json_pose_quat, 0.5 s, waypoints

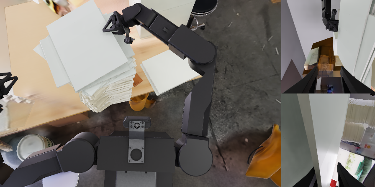R 518 154 499, -22 87 -44, -24 39 89, 26. L 256 481 565, 56 -83 0, 0 0 -100, 34. Camera 0 -14 1223, 30 1 -95, 3 -100 0
{"right": {"position": [0.518, 0.154, 0.499], "rotation": [0.030, 0.162, -0.834, -0.527], "gripper": 0.026}, "left": {"position": [0.256, 0.481, 0.565], "rotation": [0.206, -0.205, 0.677, -0.676], "gripper": 0.034}}

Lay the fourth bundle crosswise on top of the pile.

{"right": {"position": [0.536, 0.122, 0.480], "rotation": [0.023, 0.172, -0.863, -0.475], "gripper": 0.032}, "left": {"rotation": [0.205, -0.205, 0.677, -0.676], "gripper": 0.035}}
